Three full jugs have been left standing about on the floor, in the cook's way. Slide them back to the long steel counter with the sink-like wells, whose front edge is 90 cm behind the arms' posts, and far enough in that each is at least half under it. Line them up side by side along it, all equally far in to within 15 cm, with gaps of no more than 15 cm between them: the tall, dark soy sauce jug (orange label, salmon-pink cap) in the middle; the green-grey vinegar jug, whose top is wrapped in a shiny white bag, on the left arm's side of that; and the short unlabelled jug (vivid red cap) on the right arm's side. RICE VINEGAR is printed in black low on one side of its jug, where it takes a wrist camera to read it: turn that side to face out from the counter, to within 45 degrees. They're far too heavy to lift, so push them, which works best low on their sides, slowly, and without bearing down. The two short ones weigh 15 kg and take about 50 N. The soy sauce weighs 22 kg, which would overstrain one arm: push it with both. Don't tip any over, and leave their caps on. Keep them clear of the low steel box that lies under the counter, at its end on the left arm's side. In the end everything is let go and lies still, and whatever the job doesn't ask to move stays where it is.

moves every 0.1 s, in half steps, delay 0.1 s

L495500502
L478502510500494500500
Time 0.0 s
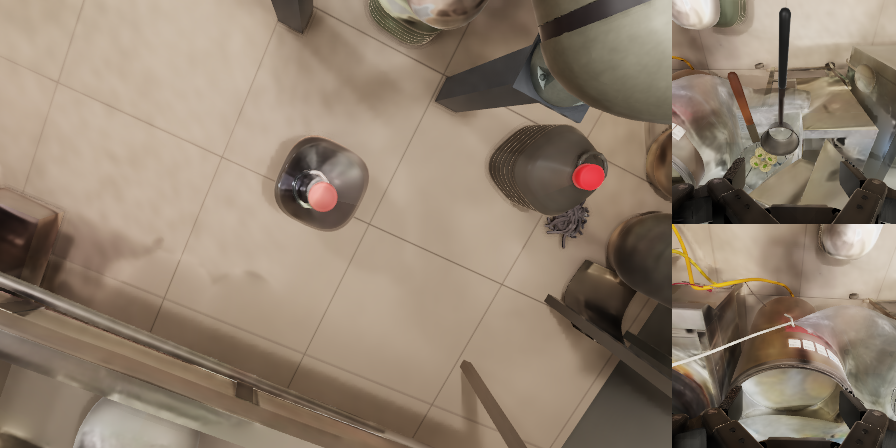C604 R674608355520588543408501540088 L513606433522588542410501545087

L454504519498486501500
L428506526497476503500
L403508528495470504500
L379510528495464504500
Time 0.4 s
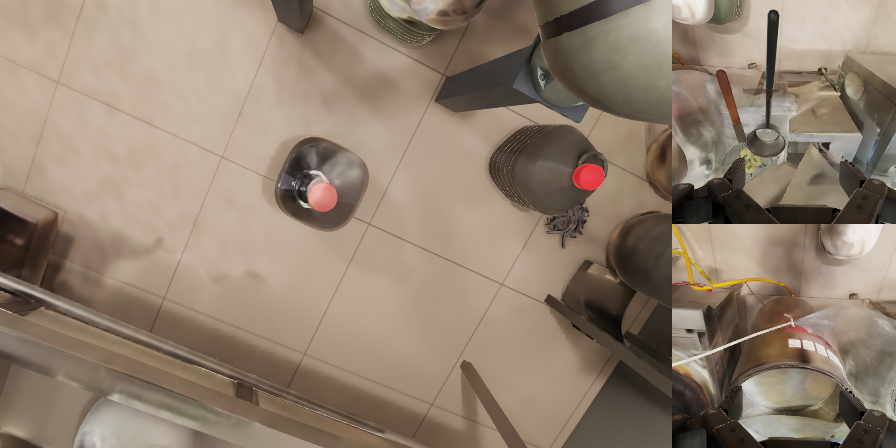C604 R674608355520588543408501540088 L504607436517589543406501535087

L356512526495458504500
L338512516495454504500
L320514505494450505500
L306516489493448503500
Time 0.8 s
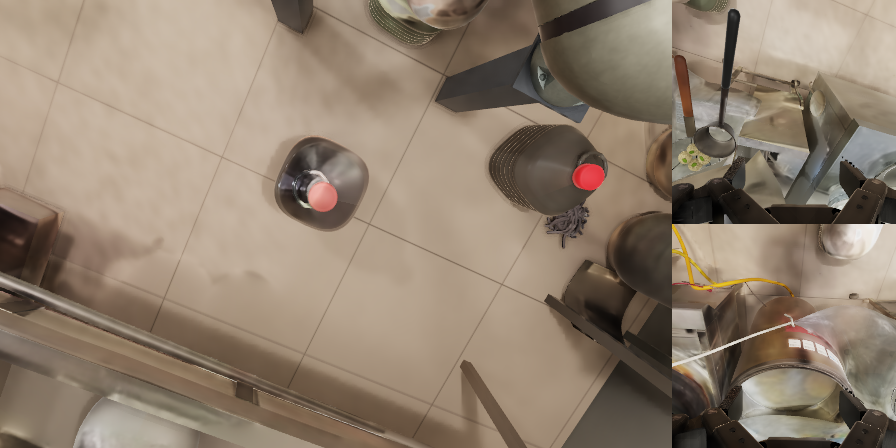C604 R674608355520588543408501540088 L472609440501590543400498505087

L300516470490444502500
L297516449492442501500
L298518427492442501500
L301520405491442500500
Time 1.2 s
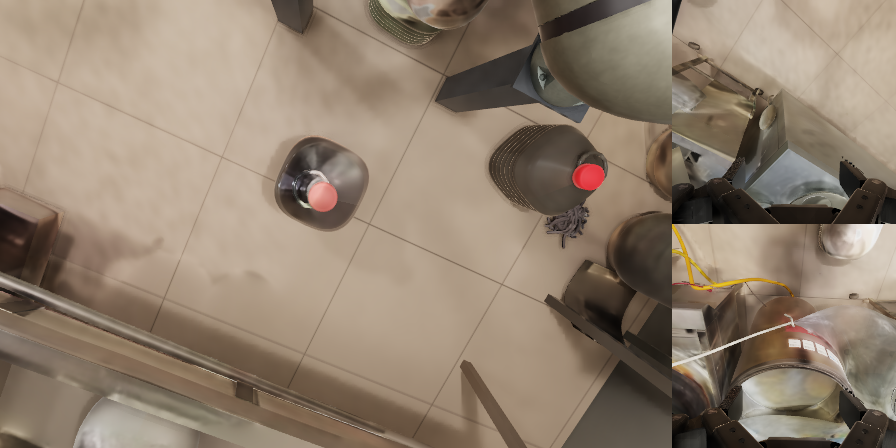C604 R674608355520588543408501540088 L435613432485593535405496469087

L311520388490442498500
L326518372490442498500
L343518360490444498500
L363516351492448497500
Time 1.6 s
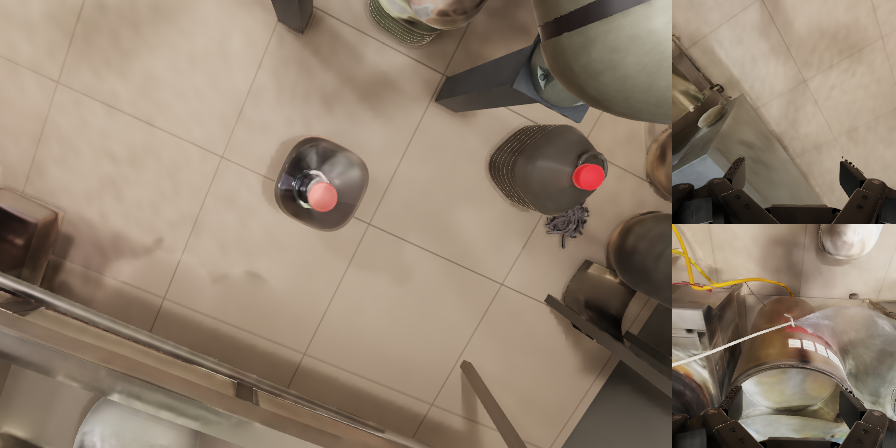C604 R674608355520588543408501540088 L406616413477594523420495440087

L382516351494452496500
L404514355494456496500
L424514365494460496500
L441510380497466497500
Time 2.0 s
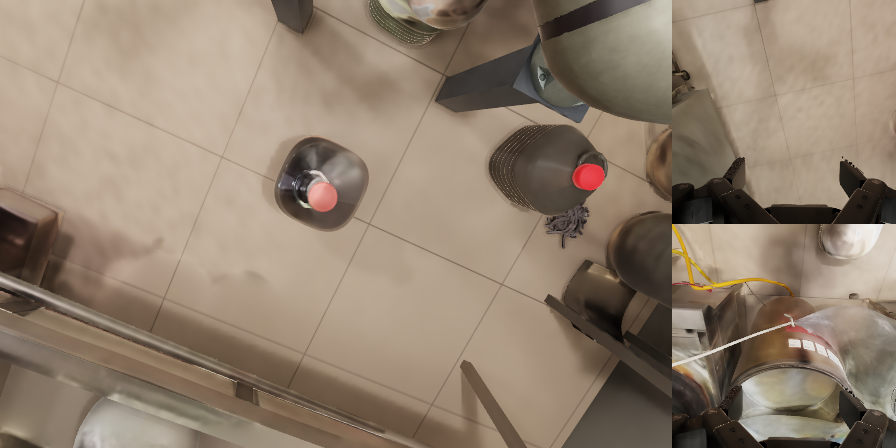C604 R674608355520588543408501540088 L383619383473596510444493417087

L457508401497472499500
L471506425499480498500
L482504455499488498500
L494502481
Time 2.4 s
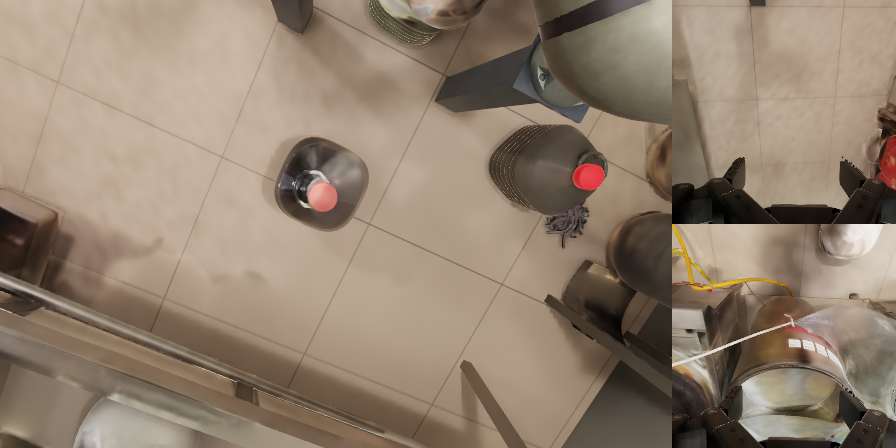C604 R674608355520588543408501540088 L377621368473596505456493411087

hold
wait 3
L498500495500498500500
L491502475499494498500
L484504446497486499500
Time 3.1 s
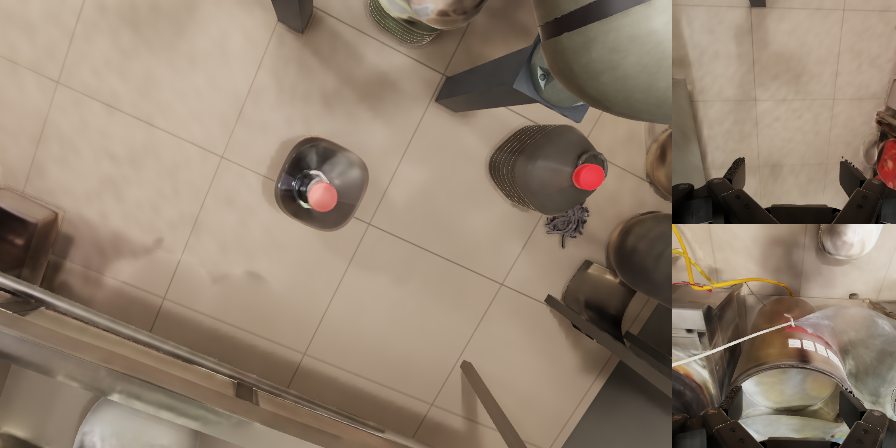C604 R674608355520588543408501540088 L376621366474596504458493410087

L478508413497478497500
L476510384497470497500
L478514359498464495500
L485514336498458495500
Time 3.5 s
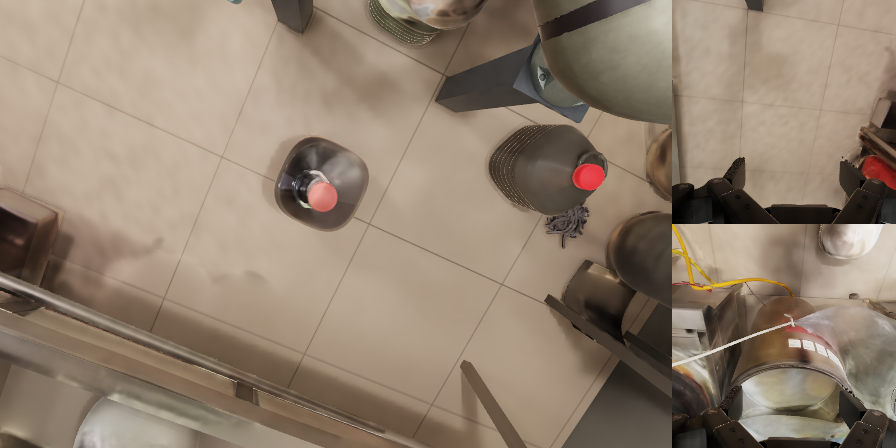C604 R674608355520588543408501540088 L372623346476597498474492404087

L497518315497454493500
L513520296497450493500
L534522283498446490500
L557522277500444491500
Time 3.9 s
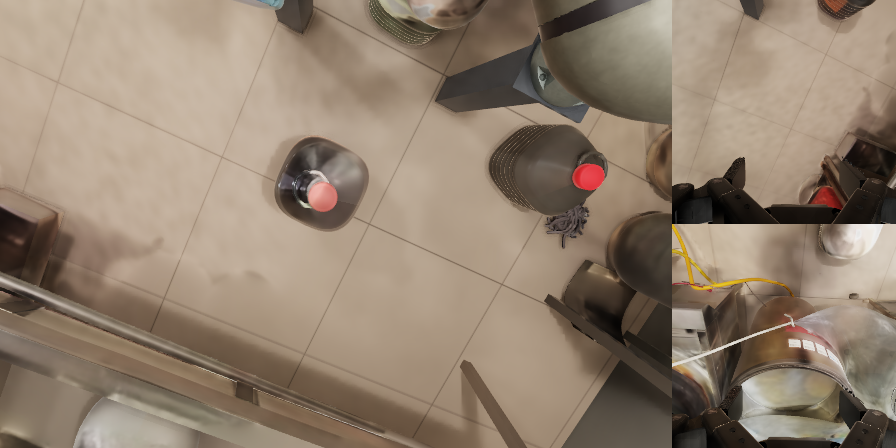C604 R674608355520588543408501540088 L373626315481598491500491400087

L581522275500442491500
L604522279500442491500
L626524287502440490500
L646524303502442490500
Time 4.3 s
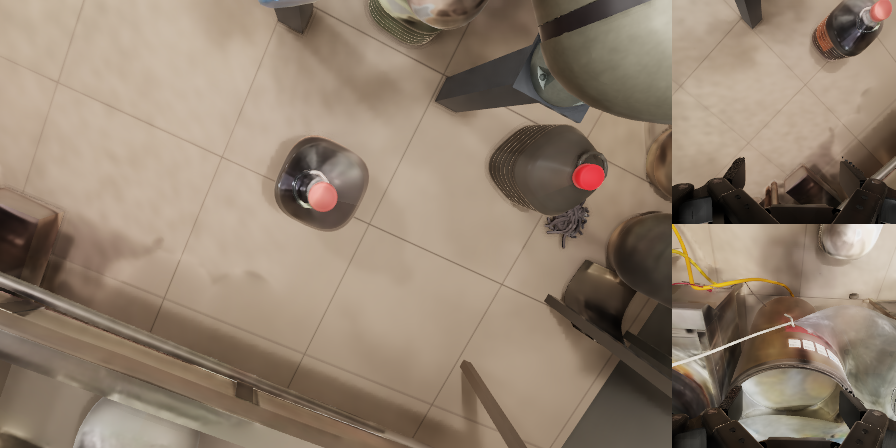C604 R674608355520588543408501540088 L392631269493599486540490409087

L663524321505442491500
L675522342505446491500
L680522364506448493500
L678522389504452494500
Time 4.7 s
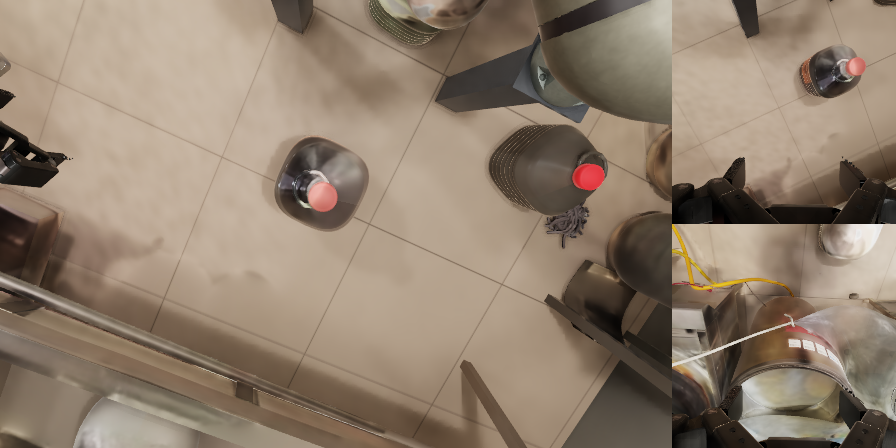C604 R674608355520588543408501540088 L419634242502599488566489426087

L672520409504454494500
L658518431505460496500
L639514448505466496500
L613512464504472498500
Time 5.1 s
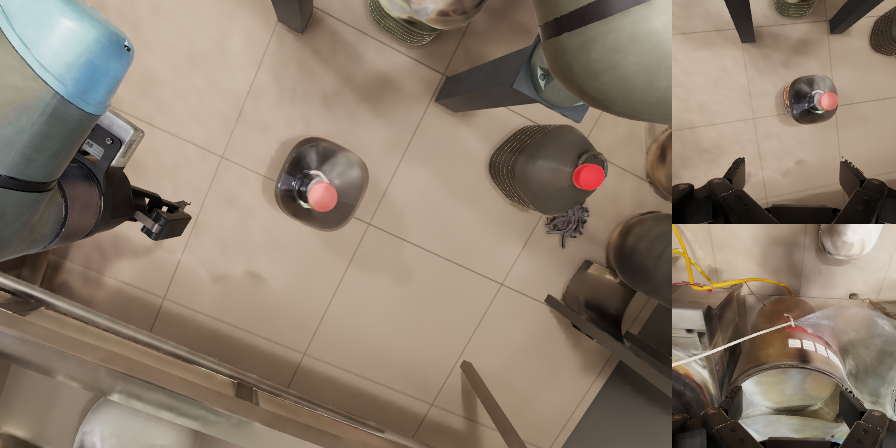C604 R674608355520588543408501540088 L453638225509599493585488449087

L585508475504480498500
L553506485502488499500
L522502495
L504502498
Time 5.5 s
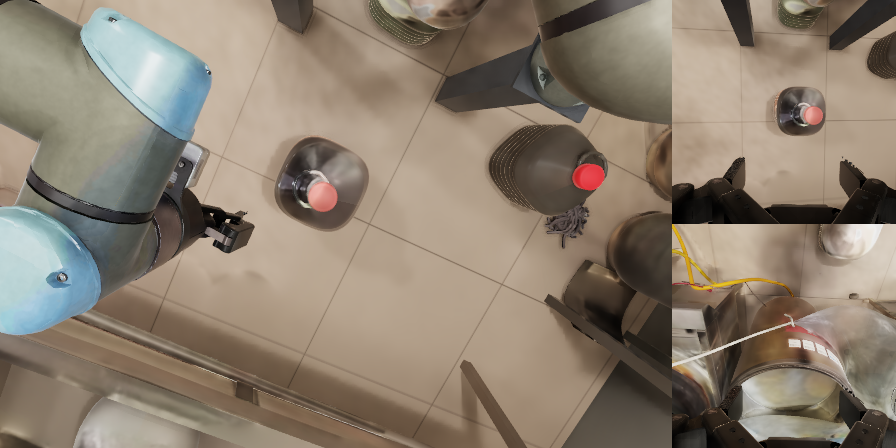C604 R674608355520588543408501540088 L464639222511599495590488457087

L502500499
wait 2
R509506500499502503500
R530526499500508509500
R564558495498518516500
R594594488498528525500
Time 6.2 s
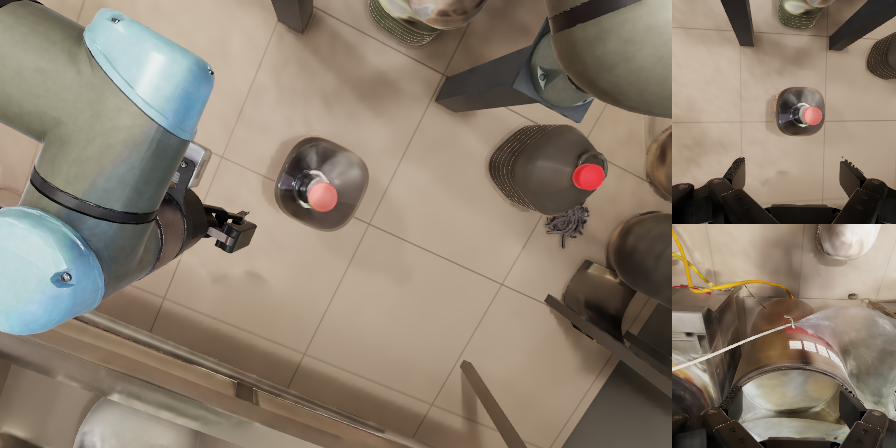C604 R679612354518589542411497544087 L465639222511599495590488457087

R616626476496538535500
R628656462496546544500
R629684446495552548500
R620708430497558552500
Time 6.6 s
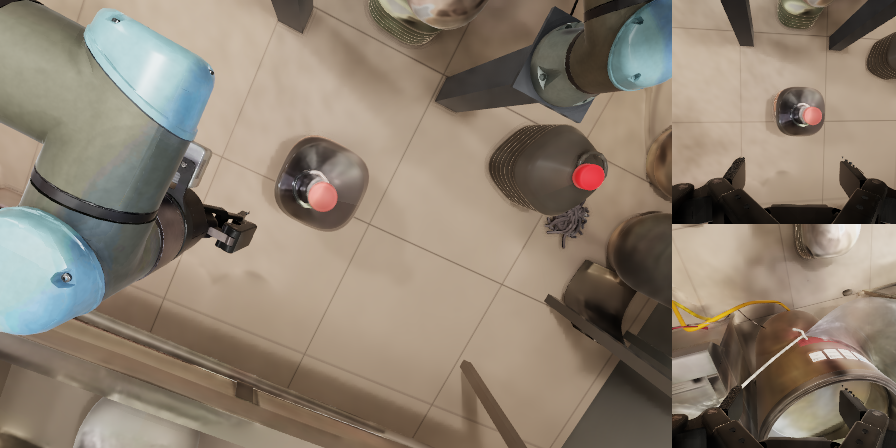C604 R702639348505593536429478567087 L465639222511599495590488457087

R604724414497562556500
R576734402499566560500
R544738394498566563500
R511734394499566562500
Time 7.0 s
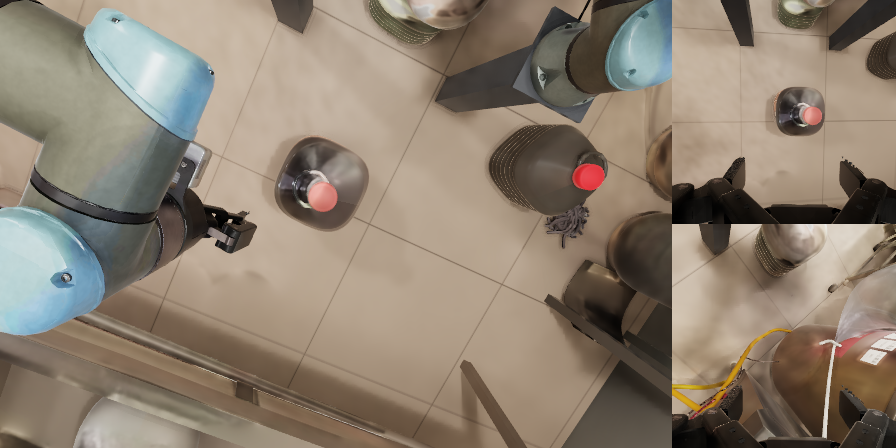C604 R717681331485592537474460588087 L465639222511599495590488457087

R482724401499566560500
R455706415500564559500
R434682431501560556500
R422656448502554554500
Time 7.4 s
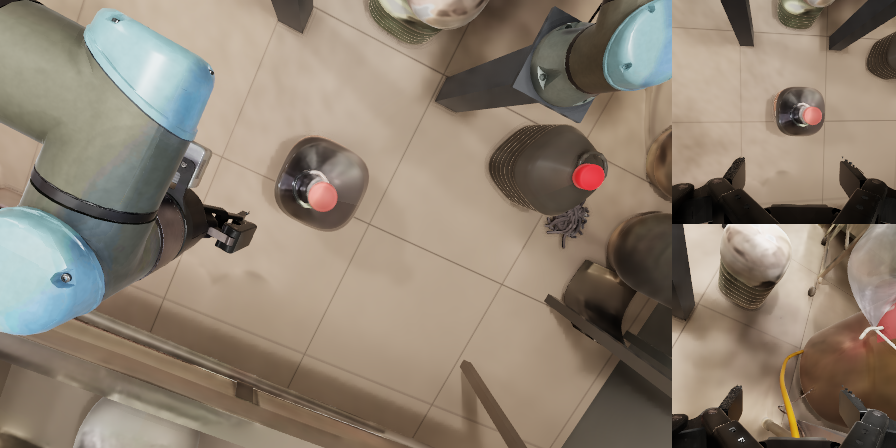C604 R711720314468583547527461588087 L465639222511599495590488457087

R417628463502548548500
R421602476502542543500
R431576487503534536500
R446552496503524527500
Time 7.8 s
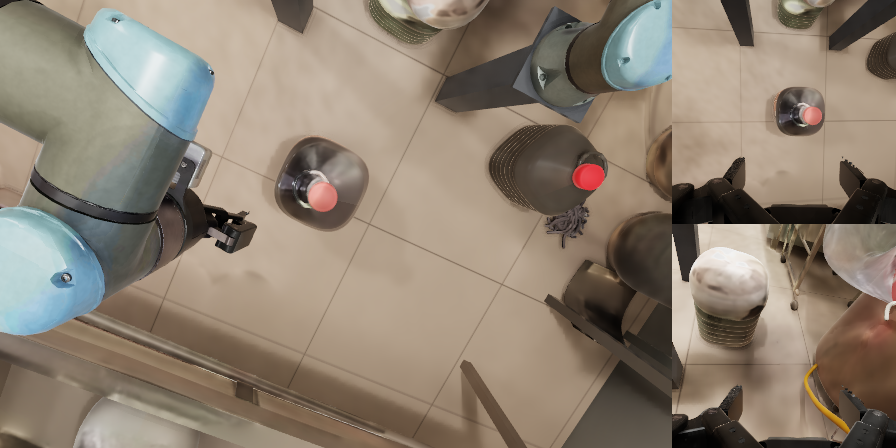C604 R698739309461573556557471577087 L465639222511599495590488457087

R467530500502514514500
R485514500501506506500
R496504500
hold
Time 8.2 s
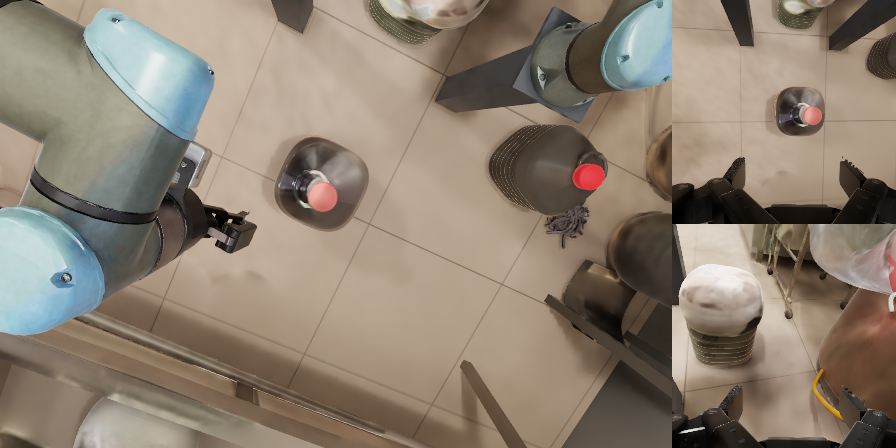C604 R692744309460569561566476571087 L465639222511599495590488457087

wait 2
R501502497
R506508493496502502500
R510518484492504506500
R518530477485508511500
R523540468482510513500
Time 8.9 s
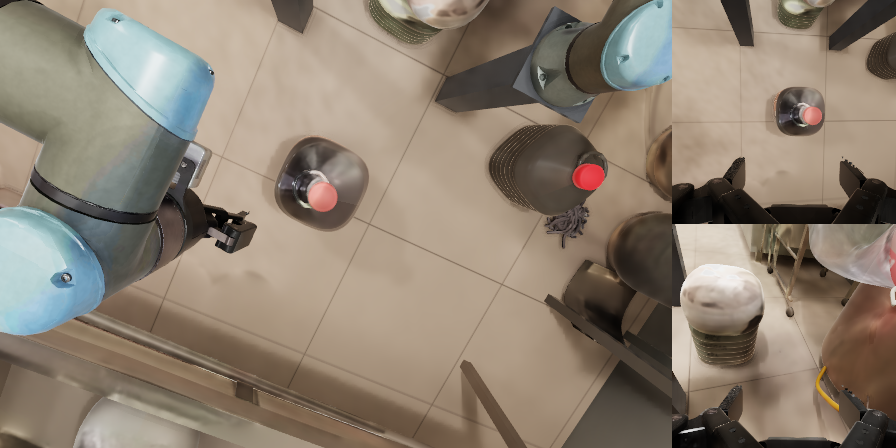C604 R694747306459570559568481571087 L465639222511599495590488457087

R528548461476512515500
R531558453472514517500
R536566449470516520500
R540574442465518520500
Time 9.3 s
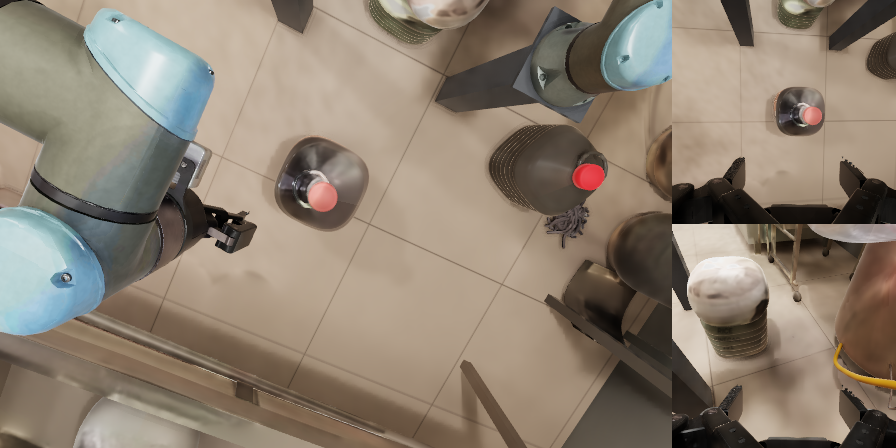C604 R700757298456574550576500566087 L465639222511599495590488457087

R542580437461522520500
R543588435458524519500
R544594432456526520500
R545600429454528519500
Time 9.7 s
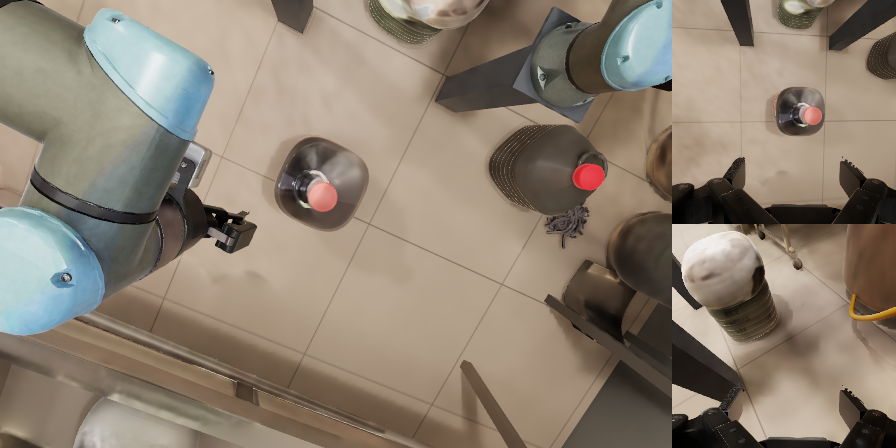C604 R708772286453580537583526550087 L465639222511599495590488457087

R544604427450530516500
R544606427449532514500
R542608428448534510500
R540608427447536509500
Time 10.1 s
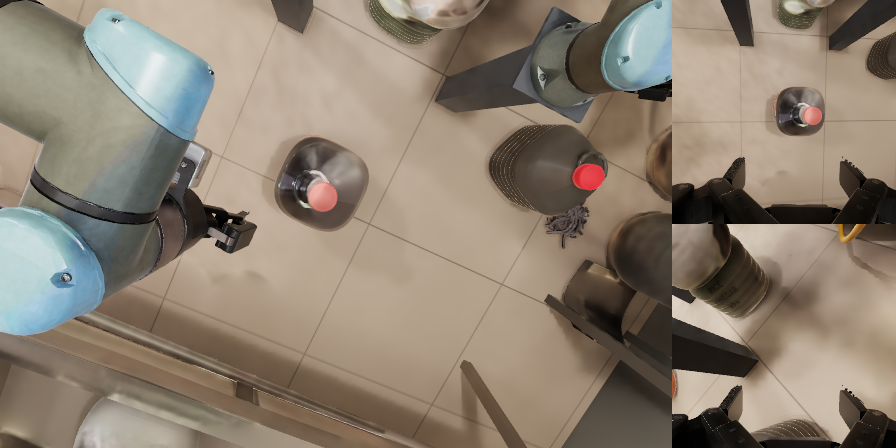C604 R716792272450585520586546521087 L465639222511599495590488457087

R536608429446536507500
R535608432445536505500
R530606436446536502500
R526602440446536498500
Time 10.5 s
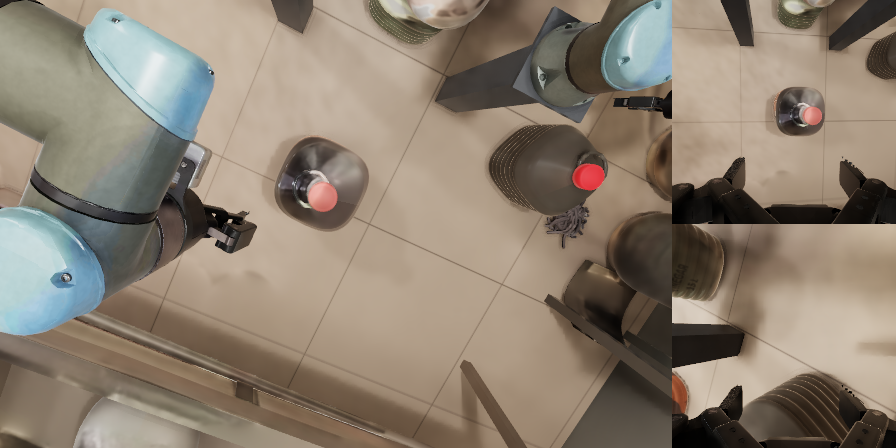C604 R722809261450587504586550488087 L465639222511599495590488457087

R522598442449536494500
R517592446451534494500
R515586450453534493500
R511580456456532491500
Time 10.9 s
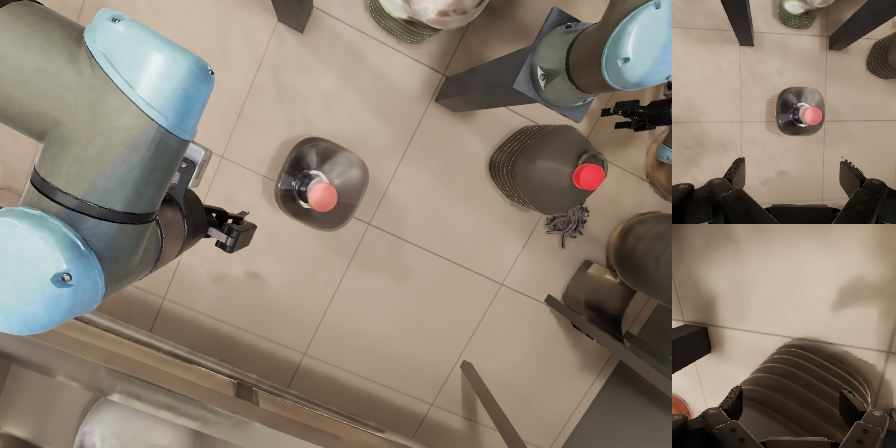C604 R727829249452586484579535450087 L465639222511599495590488457087

R509574461460530489500
R504566465462526489500
R502558471466524489500
R500548476471520489500
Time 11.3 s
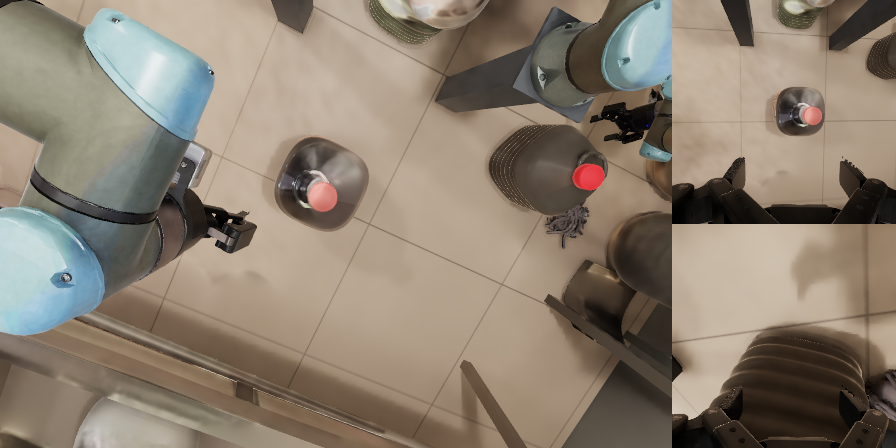C604 R728841242454584472570515430087 L465639222511599495590488457087

R500540480476518491500
R499532483479514492500
R500524489486510493500
R499514494492506497500
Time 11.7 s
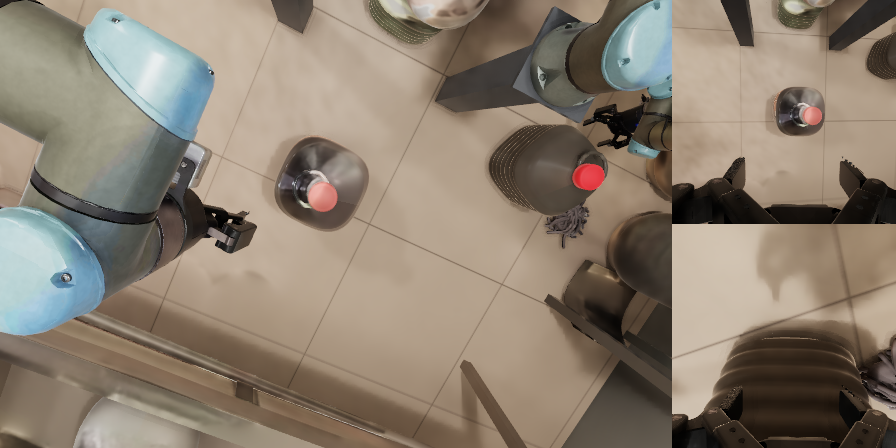C604 R728847238455582465563501423087 L465639222511599495590488457087

R499506498
hold
hold
hold
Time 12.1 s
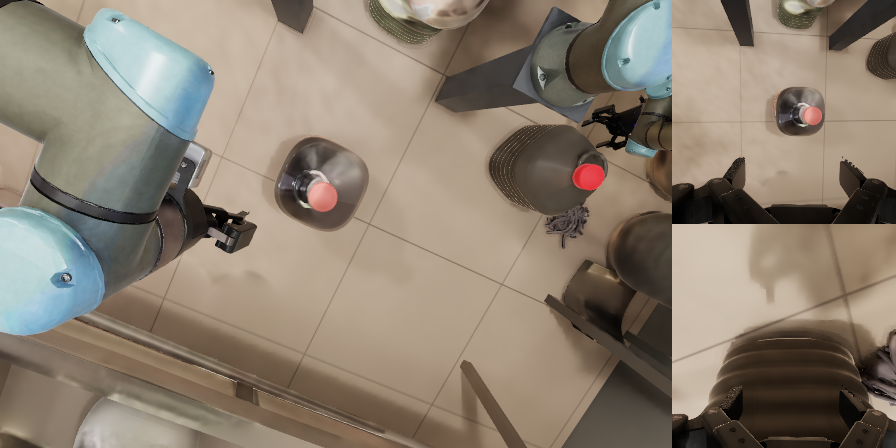C604 R728848238455582464562500422087 L465639222511599495590488457087

hold
R490500493500494500500
R482500484499490498500
R482502484499492498500
R482502484
R479500483
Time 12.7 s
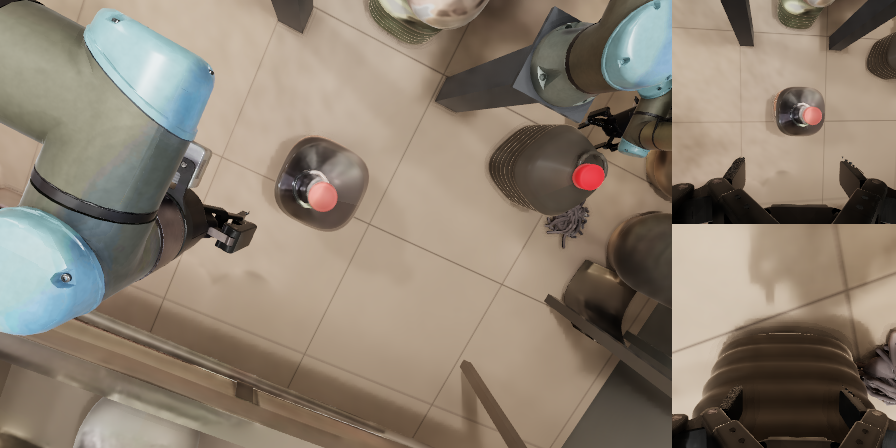C604 R725848236457582462566499425087 L465639222511599495590488457087

R479500483
R485500487
R489500490
R488498492
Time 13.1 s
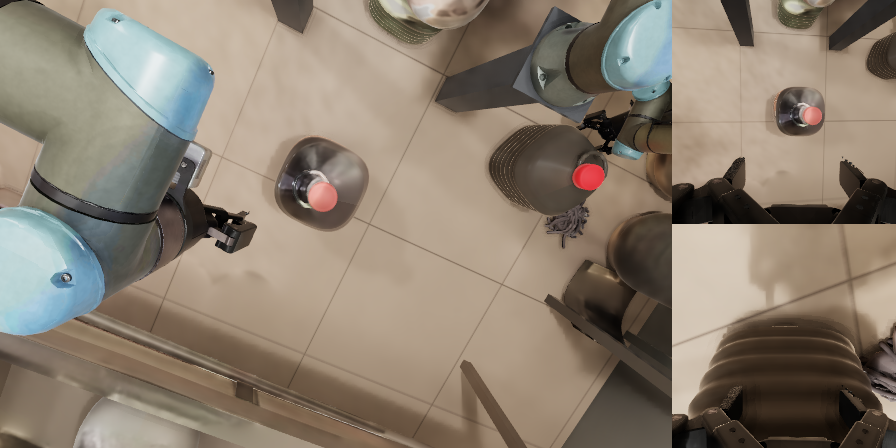C604 R722848233457582462566499425087 L465639222511599495590488457087

R489498494
R489498496
R491498495
R493498494
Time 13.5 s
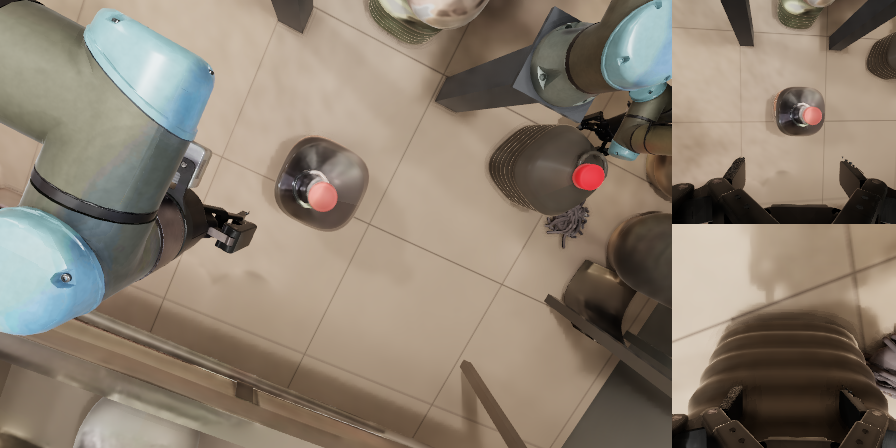C604 R720848232457582462566499425088 L465639222511599495590488457087

R492498493
R489498490
R488496488
R487494486498500505500
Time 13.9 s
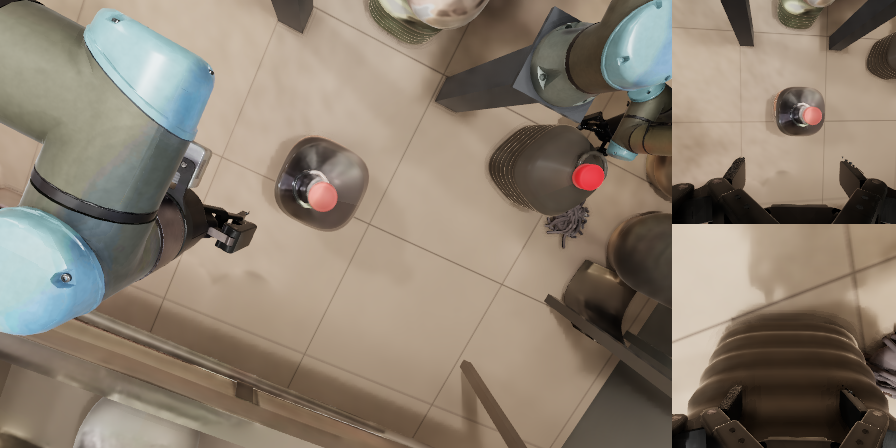C604 R720848232458583463566499425088 L465639222511599495590488457087

R488494488
R487492486
R485492482
R485492481
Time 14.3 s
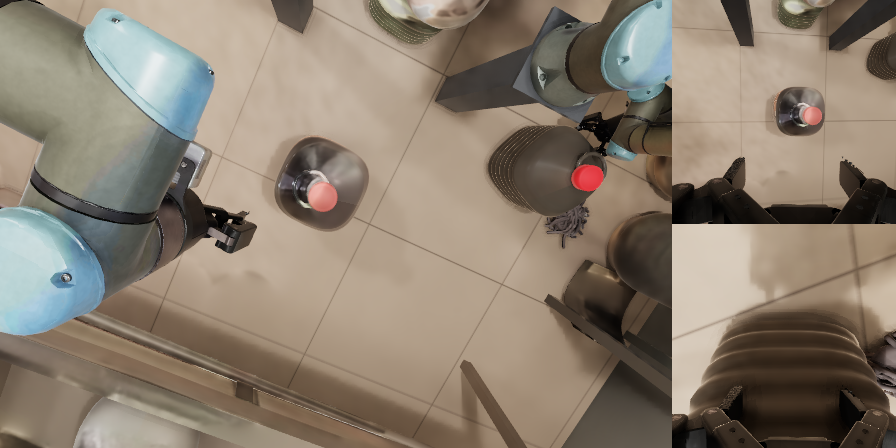C604 R719848232458582462566500425087 L465639222511599495590488457087

R481492478
R482492480
R480490476495500504500
R500500500500500500500
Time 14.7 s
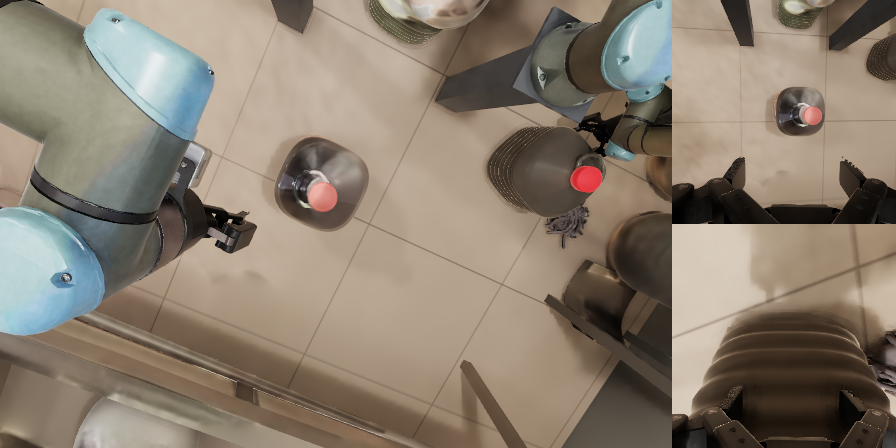C604 R718848231457582462566500425087 L465639222511599495590488457087

R500500500
R509508511
R508504507
R506504504
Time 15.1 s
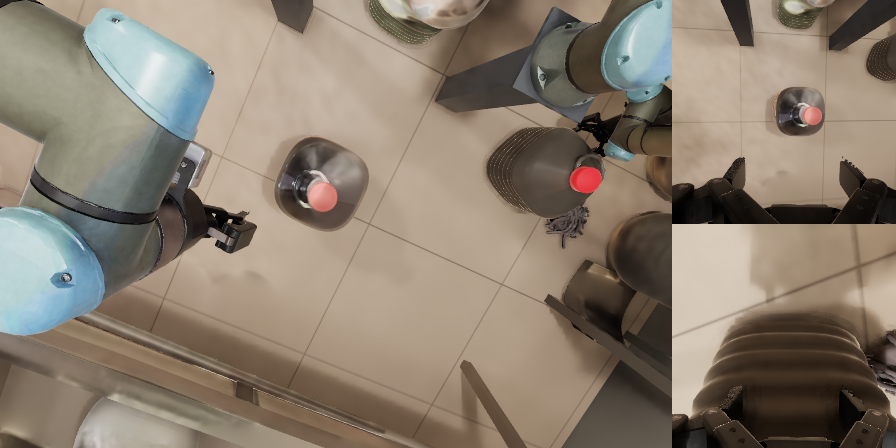C604 R718848232457582462566500425087 L465639222511599495590488457087

R498498496499502503500
R494496492497504503500
R492496488
R494496487
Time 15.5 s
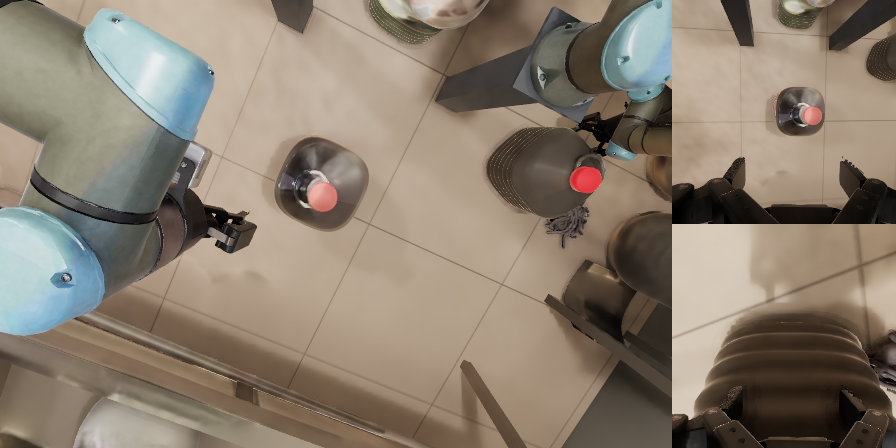C604 R718848232456581462565500424087 L465639222511599495590488457087

R496498491
R494498492
R491496489
R490496487
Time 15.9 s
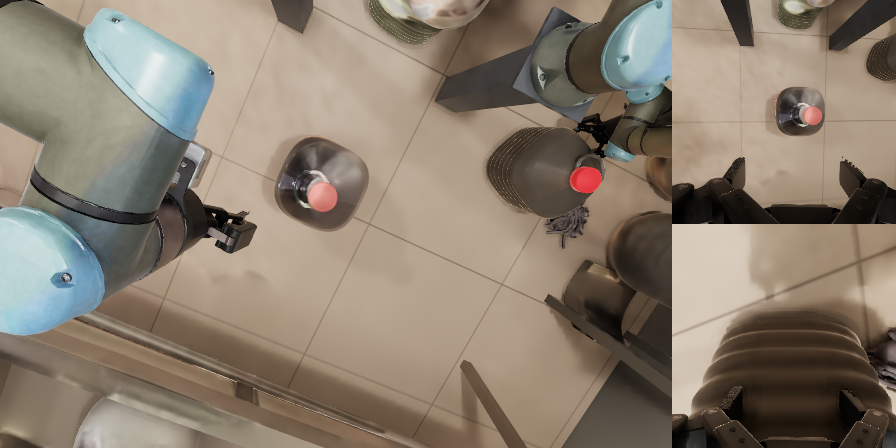C604 R718848231456582462565500424088 L465639222511599495590488457087

R488494488
R487494491497502503500
R486494489
R485494487
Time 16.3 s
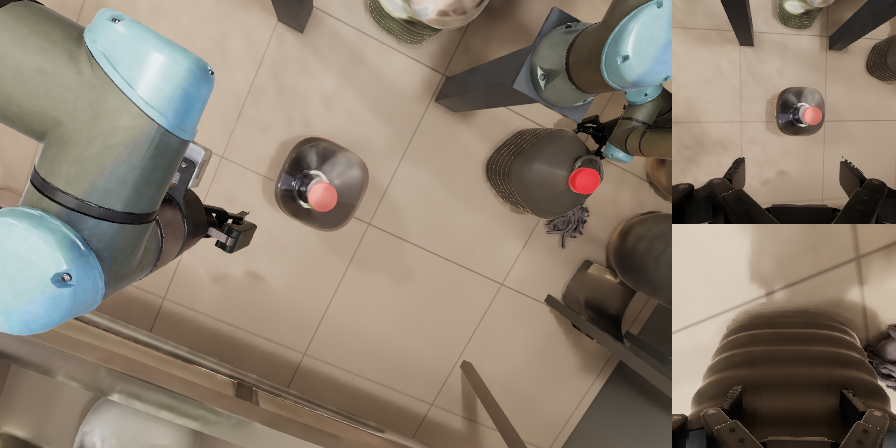C604 R717847230456581462565499424088 L465639222511599495590488457087

R483496488
R483494486
R477494482498500505500
R478492479
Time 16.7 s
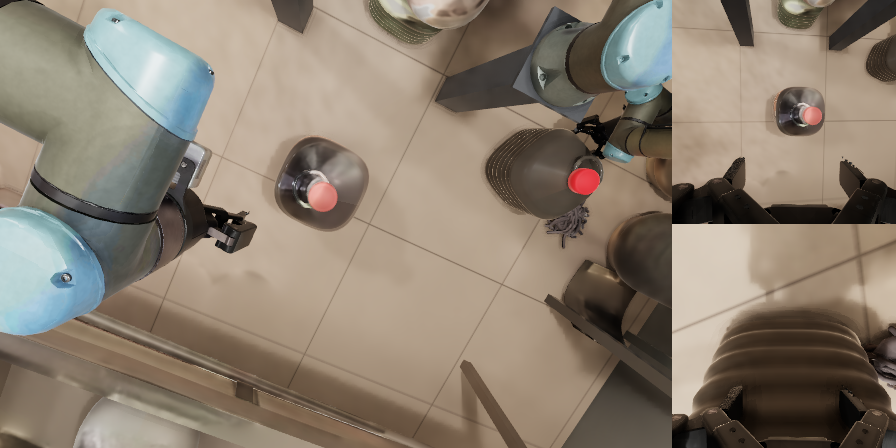C604 R716847229456581462565499424087 L465639222511599495590488457087

R478494479
R477494478496500506500
R479494479
R479492477
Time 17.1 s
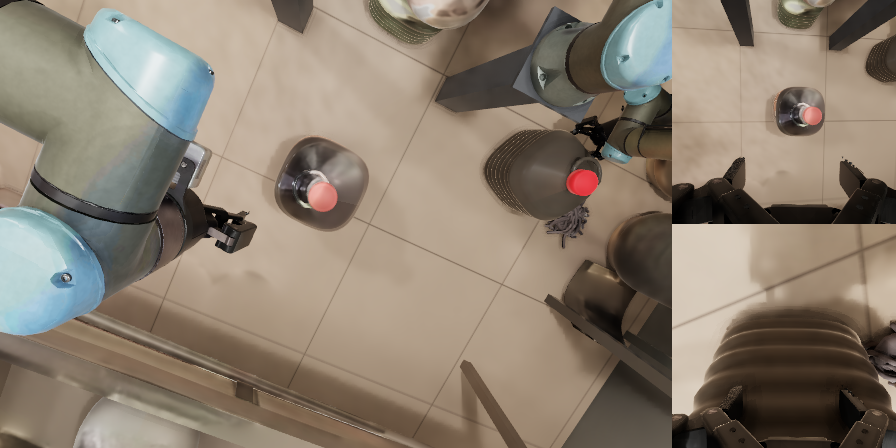C604 R715847228455581461565500424088 L465639222511599495590488457087

R477494478
R476492471
R500500500500500500500
R500500500
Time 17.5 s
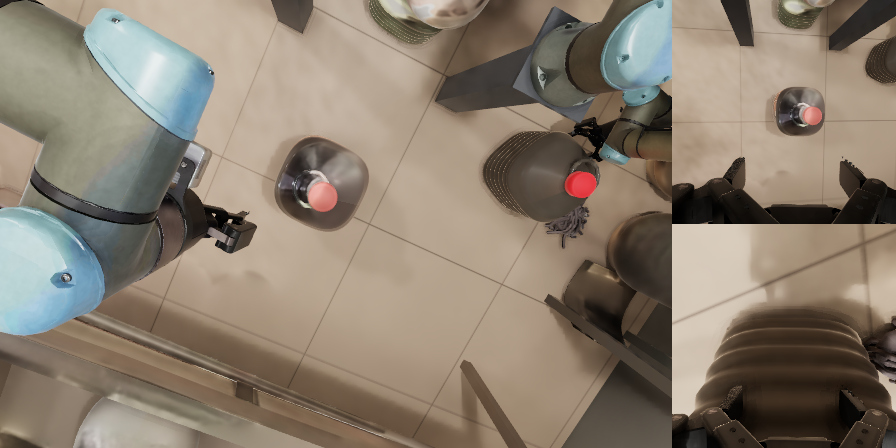C604 R714847228455580461565500424087 L465639222511599495590488457087

R508506512
R508504507
R504504505
R498498495500504500500
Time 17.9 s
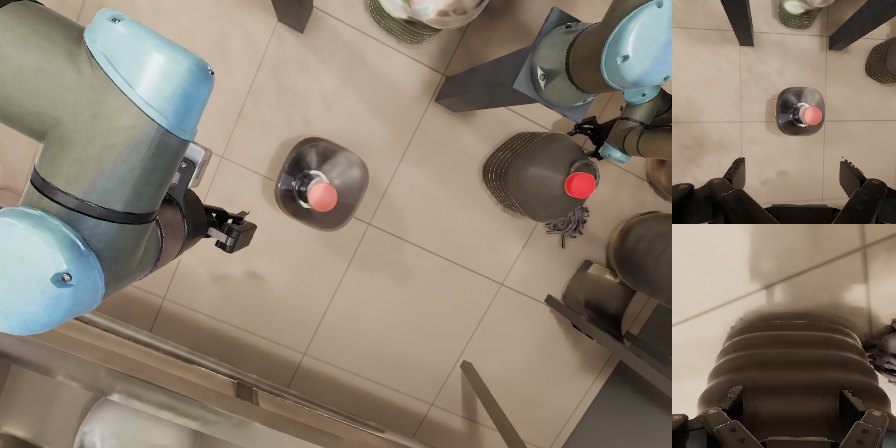C604 R715847229455580461565500424087 L465639222511599495590488457087

R495498489501508502500
R496496486501508502500
R502496486
R501494487
